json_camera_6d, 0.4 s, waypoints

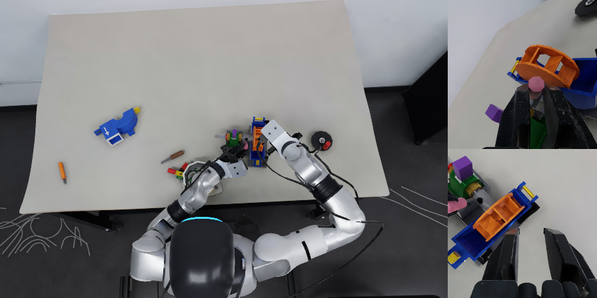R 147 -42 952, -24 -39 89, 72 -69 -11, 21. L 61 -5 997, 68 -58 45, 43 81 39, 11. Camera 1051, -1 -34 -94
{"right": {"position": [0.147, -0.042, 0.952], "rotation": [-0.656, -0.609, -0.446, 0.717, -0.688, -0.115], "gripper": 0.021}, "left": {"position": [0.061, -0.005, 0.997], "rotation": [0.592, 0.076, -0.802, 0.429, 0.813, 0.394], "gripper": 0.011}}

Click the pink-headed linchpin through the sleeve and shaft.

{"right": {"position": [0.144, -0.044, 0.951], "rotation": [-0.669, -0.594, -0.447, 0.705, -0.697, -0.129], "gripper": 0.022}, "left": {"position": [0.067, -0.005, 0.996], "rotation": [0.570, 0.081, -0.818, 0.435, 0.814, 0.384], "gripper": 0.000}}
